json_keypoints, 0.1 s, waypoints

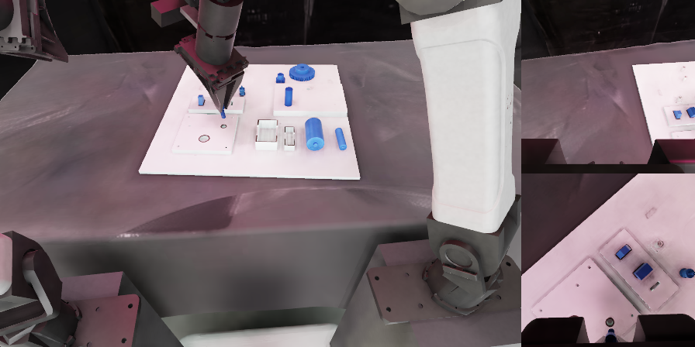R 344 30 68, 31 26 -92, 64 -76 0, 10. L 356 283 175, 78 -21 -59, -25 -97 1, 26. Camera -137 -2 393, 68 -5 -73, -10 -99 -3
{"right": {"points": [307.2, -0.8, 178.1, 334.3, 41.6, 68.1, 353.4, 18.8, 68.1]}, "left": {"points": [262.9, 308.1, 245.5, 350.7, 260.7, 174.9, 362.3, 305.4, 174.4]}}

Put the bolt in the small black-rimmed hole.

{"right": {"points": [309.0, -1.2, 174.8, 338.6, 36.2, 64.3, 351.4, 20.8, 64.3]}, "left": {"points": [263.2, 307.0, 246.1, 350.7, 259.9, 174.9, 362.3, 304.8, 174.6]}}
